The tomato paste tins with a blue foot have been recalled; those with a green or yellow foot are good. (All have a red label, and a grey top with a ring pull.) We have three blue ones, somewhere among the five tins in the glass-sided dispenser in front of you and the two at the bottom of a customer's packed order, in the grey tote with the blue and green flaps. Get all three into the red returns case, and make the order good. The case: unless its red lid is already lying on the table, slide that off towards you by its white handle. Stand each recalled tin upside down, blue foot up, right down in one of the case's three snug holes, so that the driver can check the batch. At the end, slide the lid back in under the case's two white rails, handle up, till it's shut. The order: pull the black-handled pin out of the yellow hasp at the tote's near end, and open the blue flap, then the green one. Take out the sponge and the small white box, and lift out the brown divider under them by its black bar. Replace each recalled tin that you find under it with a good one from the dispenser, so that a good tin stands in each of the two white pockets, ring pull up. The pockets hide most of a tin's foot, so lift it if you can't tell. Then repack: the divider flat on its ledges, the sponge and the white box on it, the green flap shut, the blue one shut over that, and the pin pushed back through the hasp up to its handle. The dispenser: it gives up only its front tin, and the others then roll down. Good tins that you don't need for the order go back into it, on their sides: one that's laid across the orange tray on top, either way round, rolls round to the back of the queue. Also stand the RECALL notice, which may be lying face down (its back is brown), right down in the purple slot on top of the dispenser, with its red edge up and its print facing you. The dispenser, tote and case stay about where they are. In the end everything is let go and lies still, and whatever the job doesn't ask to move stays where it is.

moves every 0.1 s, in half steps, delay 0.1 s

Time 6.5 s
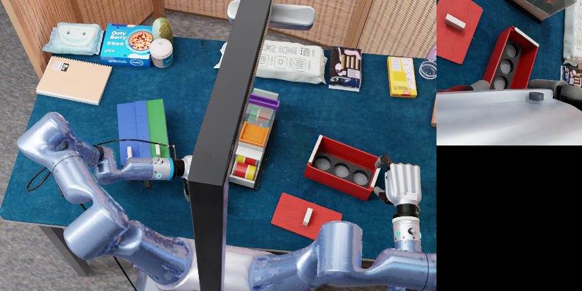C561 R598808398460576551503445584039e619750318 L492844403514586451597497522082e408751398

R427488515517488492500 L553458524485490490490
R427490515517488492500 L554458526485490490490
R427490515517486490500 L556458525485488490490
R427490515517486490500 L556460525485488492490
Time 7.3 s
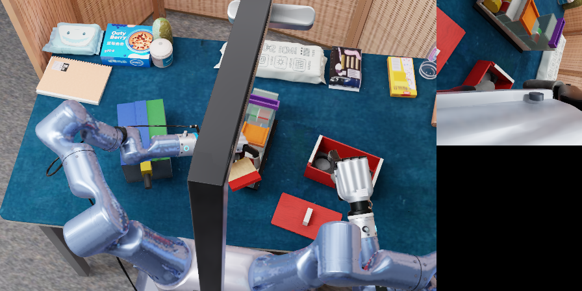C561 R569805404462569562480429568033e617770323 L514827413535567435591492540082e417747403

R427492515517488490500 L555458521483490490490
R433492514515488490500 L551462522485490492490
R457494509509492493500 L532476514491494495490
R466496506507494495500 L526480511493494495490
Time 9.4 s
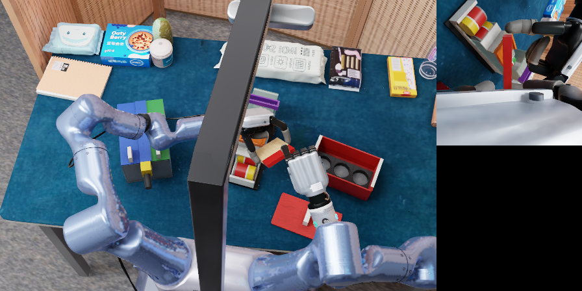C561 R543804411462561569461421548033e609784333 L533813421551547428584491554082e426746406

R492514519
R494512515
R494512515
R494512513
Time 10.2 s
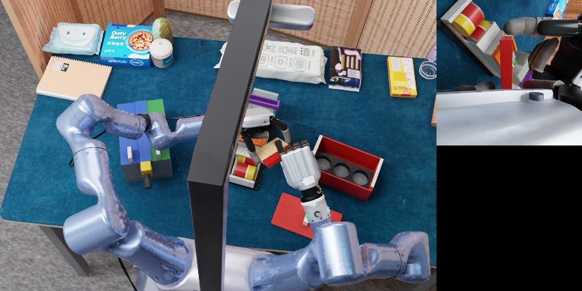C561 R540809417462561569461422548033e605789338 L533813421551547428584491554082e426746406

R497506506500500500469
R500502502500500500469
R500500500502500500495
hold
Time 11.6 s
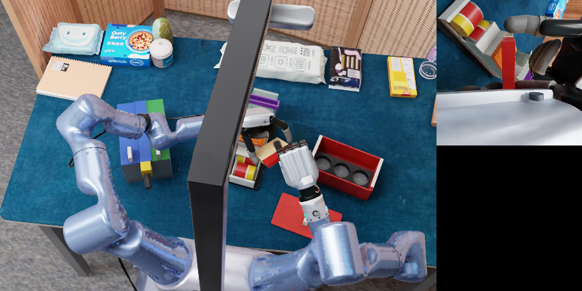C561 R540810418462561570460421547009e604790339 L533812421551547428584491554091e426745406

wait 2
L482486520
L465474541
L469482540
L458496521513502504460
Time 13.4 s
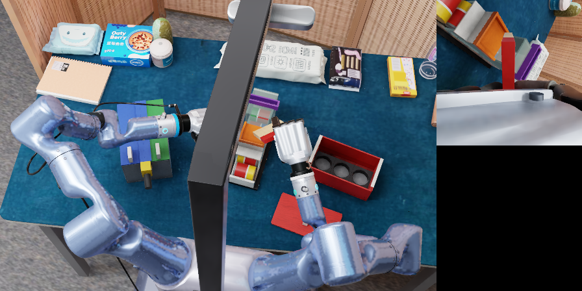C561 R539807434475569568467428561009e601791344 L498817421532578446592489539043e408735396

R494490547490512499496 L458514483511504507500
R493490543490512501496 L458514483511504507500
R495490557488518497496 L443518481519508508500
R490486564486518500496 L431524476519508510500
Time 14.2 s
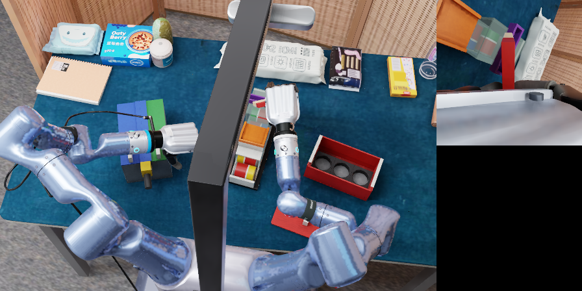C561 R537803454492580560480440578009e589795357 L477824416518592464596492527043e398733388

R492492537484520498496 L433522476519508510500
R490494529484520500496 L433522478519508510500
R491498525486520500496 L431524480519506510500
R496498515492512501496e469470544 L458514487511502507500
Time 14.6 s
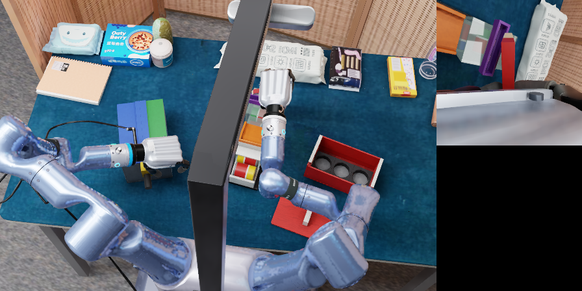C561 R536801462501586551491449586009e578792368 L464829411509597478598496520043e393733383

R497500506492512501496e477464543 L462512488509502505500
R500500504489514495496 L462512488513504504500
R492500503490512497496 L458516487513504506500
R496500502494510499496 L467512490511504505500
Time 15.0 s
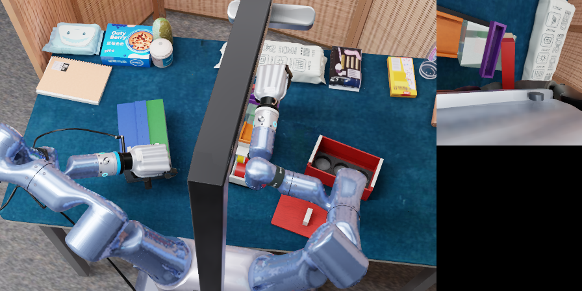C561 R535801463506589545499455589009e571787376 L455831409504599487599498517043e390734379

R498500502494508499496e481470526 L473508491506502503500
R500500502496506499496e487464528 L477508493506502503500
R502496502498506498496 L483506494504502503500
R496502499488516497496 L489502495
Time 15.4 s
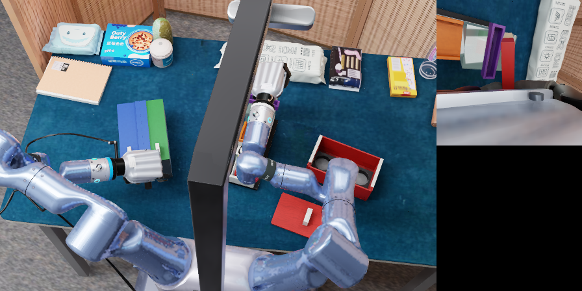C561 R534801464508591541503458591009e566783380 L451833408501600492599500515043e389734377

R490500497481526496496 L496500499
R485500496486518500496e443462525
R491502495486518500496e444456523
R498500496481526494496
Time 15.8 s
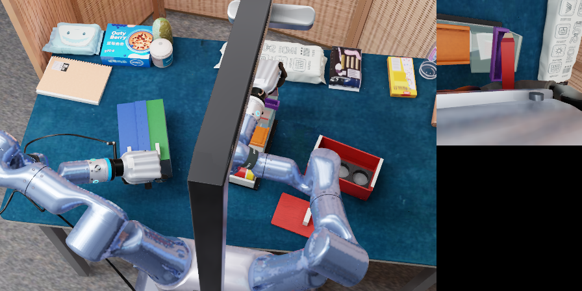C561 R532802463514594530515468593009e555778384 L450833407500600493599501515043e388734376

R490498497486518498496
R492500497494506501496
hold
hold
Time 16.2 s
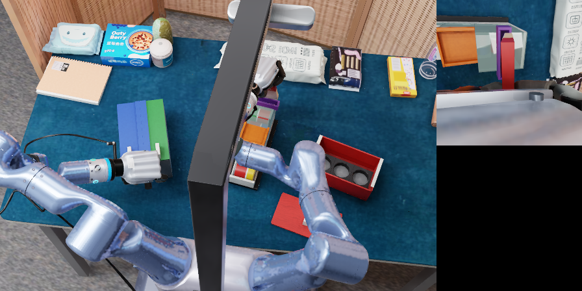C561 R531802463518596521524475594009e547773385 L450833407500600493599501515043e388734376

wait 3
R502508500
R504516500500502502496
R504518500
R504514500
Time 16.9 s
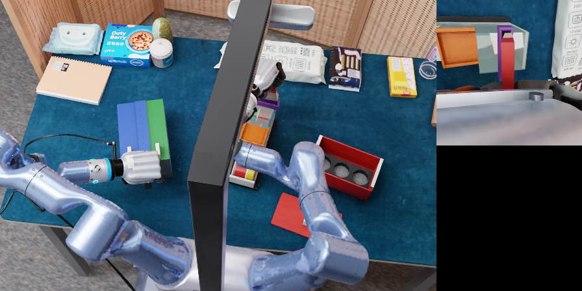C561 R531804463517596521525475593009e547773385 L450833407500600493599501515043e388734376

R496510499e501488506
R492510497e497482506
R498508500497500508496
R506508503492500517496
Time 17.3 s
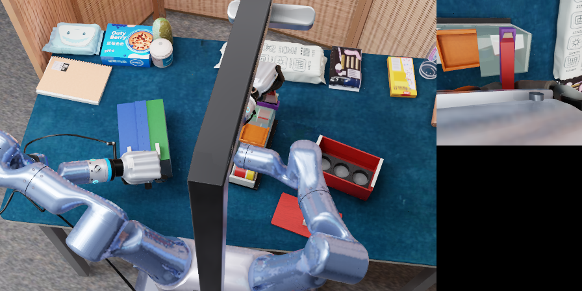C561 R531806462517596521526475593009e546772386 L450833407500600493599501515043e388734376

R509510505488500520496
R509510507488500520496
R507510509486500516496e522476511
R505510511481498512496e513468510
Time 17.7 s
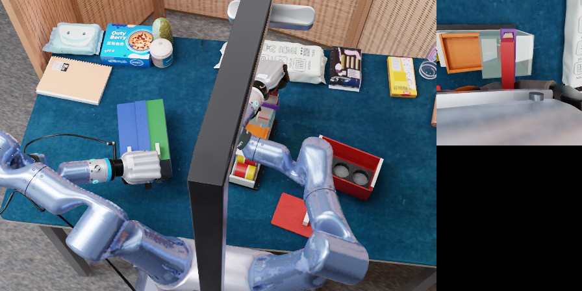C561 R533807463504599514529485595009e551770387 L450833407500600493599501515043e388734376

R503508512481498508496
R503508512481500506496
R501504508488500503496
hold
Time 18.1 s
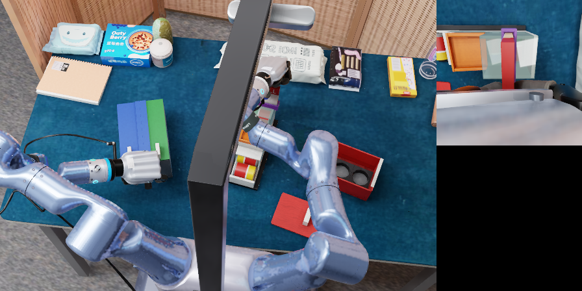C561 R534809465499600501529499596009e552765388 L450833407500600493599501515043e388734376

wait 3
R500502500
R500504500
R500504500500500500526
R500502500500500500526
R500502500500500500515
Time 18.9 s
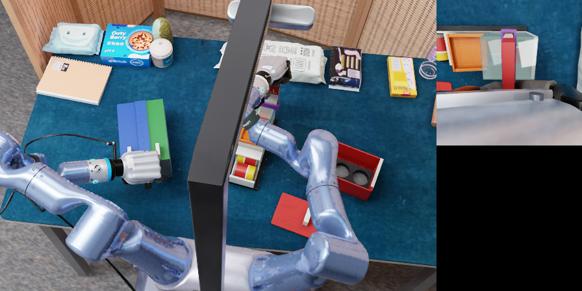C561 R534809466499600500529500596016e552765389 L450833407500600493599501515043e388734376

R500502500500500500505
hold
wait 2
R500476500
R502450500
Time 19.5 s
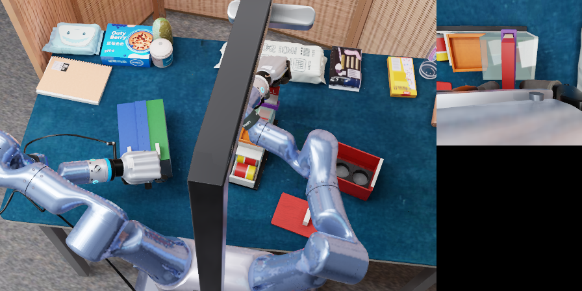C561 R534809466499600500529501596023e552764389 L450833407500600493599501515043e388734376

R499428492
R498426480
R496454484
R499486494
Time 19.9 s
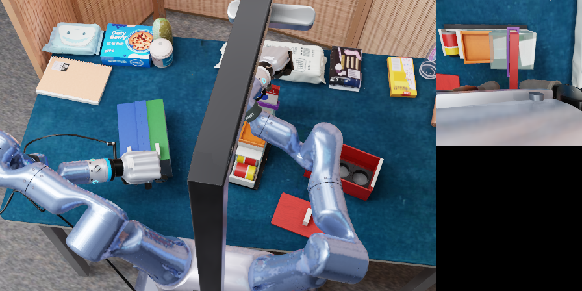C561 R534796464499600500529500596023e553759390 L450833407500600493599501515043e388734376

hold
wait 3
L499512504
L499522508
L497524508
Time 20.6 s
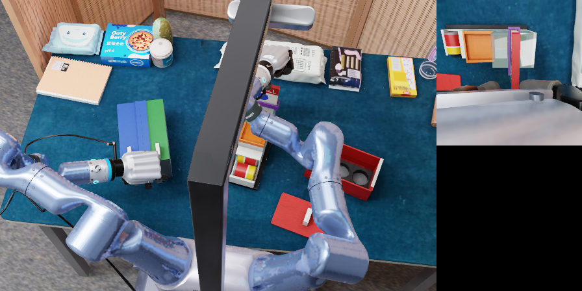C561 R533795463499600500529500596023e553758390 L450835408500600493599501515043e388736377

L497516506
L497512506
L499512506
L499514506
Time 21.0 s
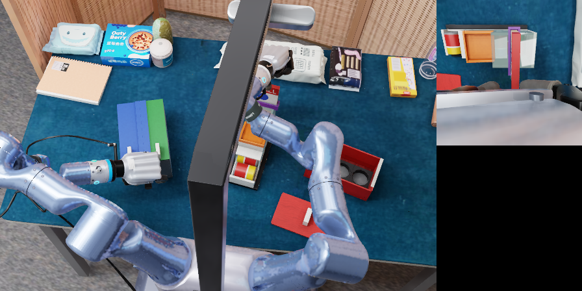C561 R533795463499600500529500596023e553758390 L449838409500600493599501515043e388739378

L499512506
L499512506
L500508504
L500504500500500500469
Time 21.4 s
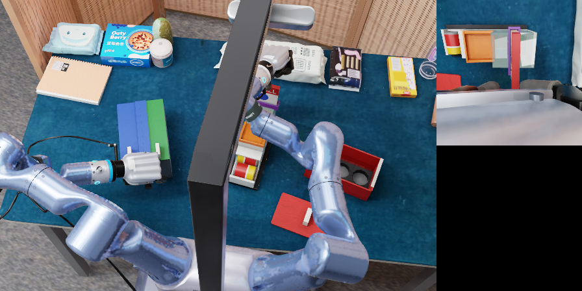C561 R533795463499600500529500596023e553758390 L449841410500600493599501515043e389742378

L500500500500500500469
L500500500500500500490
hold
hold
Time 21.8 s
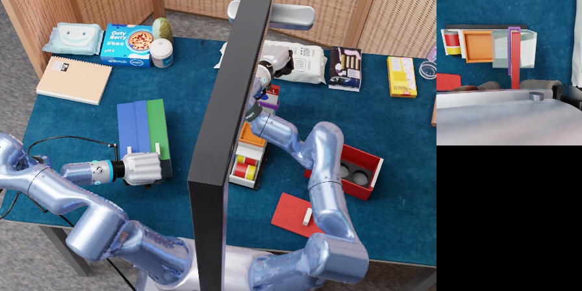C561 R533795463499600500529500596023e553758390 L449841410500600493599501515017e388742378

hold
L500500500500500500506
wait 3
L503500488
L505500475
L507500457
L509500444
L510528450
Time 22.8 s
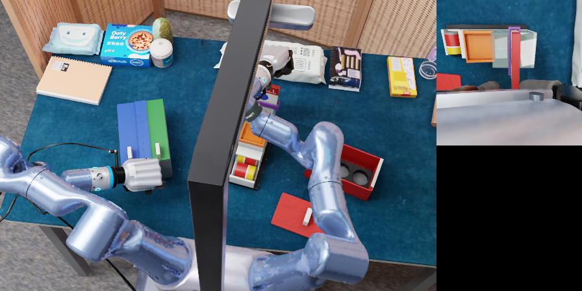C561 R533795463499600500529500596023e553758390 L450841405500600494599501515017e387743376

L510554465
L503564475
L500566482
L500564484
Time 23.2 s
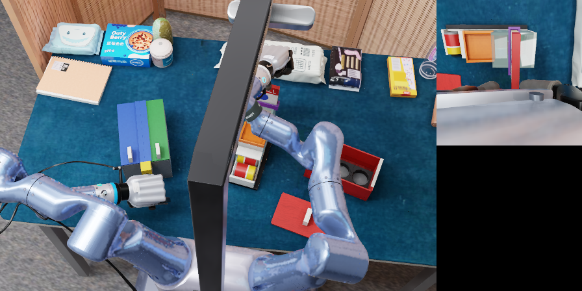C561 R533795463499600500529500596023e553758390 L452851398501600493599500515017e386751374

L499546490
L498534496
L498530498
L498518498502500500523
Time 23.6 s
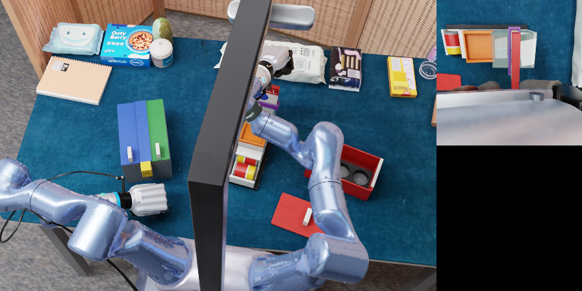C561 R533795463499600500529500596023e553758390 L452860396501600493599501515017e387760373

L498506500500500500523
L500500500500500500513
L500500500500500500505
hold
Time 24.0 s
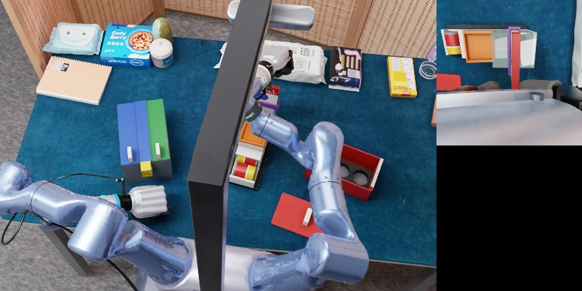C561 R533795463499600500529500596023e553758390 L452861396500600493599501515029e387762373

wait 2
L500486500
L500474500
L502462500
L504454501
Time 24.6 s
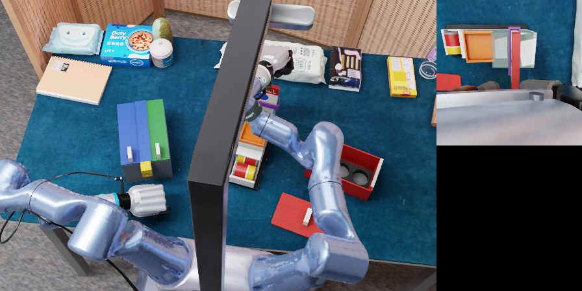C561 R533795463499600500529500596023e553758390 L451858395500600493599501515029e386759373

L504470501
L504490501
hold
hold
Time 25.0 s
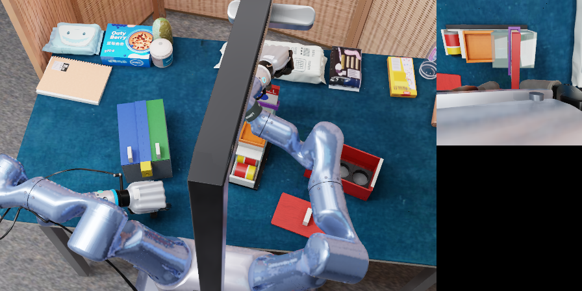C561 R533795463499600500529500596023e553758390 L452853395501600493599500515029e385754373

R473502495502490504526 L491472509495492495520
R444504489505480507526 L482444516489484489520
R432504486505476509514 L476430521488480487512
R434504486505474507500 L478436521488480487505
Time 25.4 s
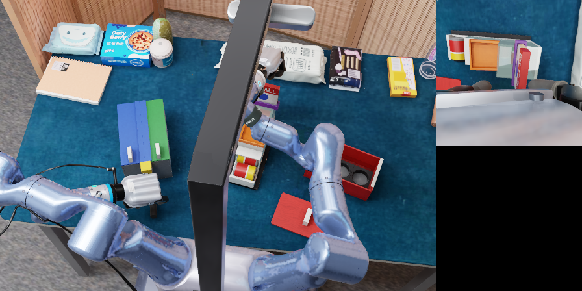C561 R526796461495600502520499598045e553759390 L449847398506599488597497522046e385749372

R432506486507474507500 L477440525488480485500
R436506486507476507500 L479448523488480487500
R438508483505474509500 L477454529488480487500
R435508482505474509500 L478458533488480485500
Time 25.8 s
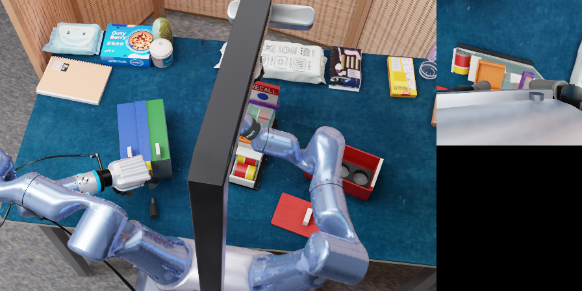C561 R512797458489599504502496600045e555763389 L445835402518596480592491537047e384740370

R439510481505476507500 L476464535491482489500
R441514477505476507500 L477470539491482489500
R442518473505474509500 L478474547488480487500
R446518472505476507500 L477478545491482489500
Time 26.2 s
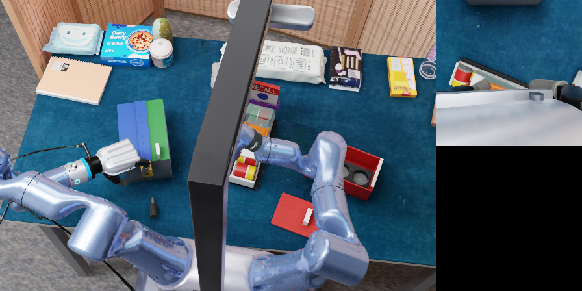C561 R500799454482598505485492599045e557767388 L440828409530592475585486551047e385737370

R452522470505476507500e520512496 L478484549491482489500
R449526464507474509500e526514495 L478488553488480487500
R457526465505476505500 L480492553493482489500
R459528461505476505500 L490496529498490496500
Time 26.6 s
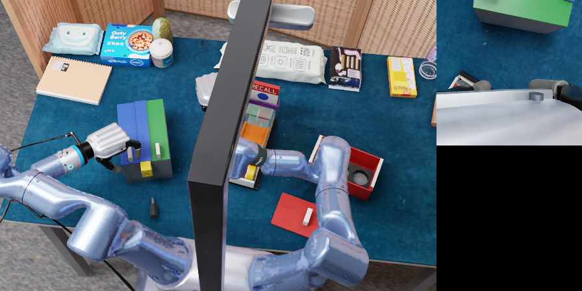C561 R490804447475597505468487594045e561771387 L436826419542586472575484564047e385737371

R458532455505474509500 L497498510
R458536453505474507500
R462534454505476507500e523514489
R462536452505474507500e523510491
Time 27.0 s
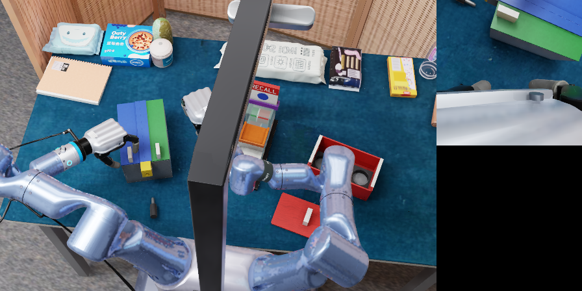C561 R481810438468595503454482587045e565777384 L435825421544586473573484566047e385738372

R468536456505476505500
R478524470502486504500
R481518474502488504500
R481516476502488504500e508498499
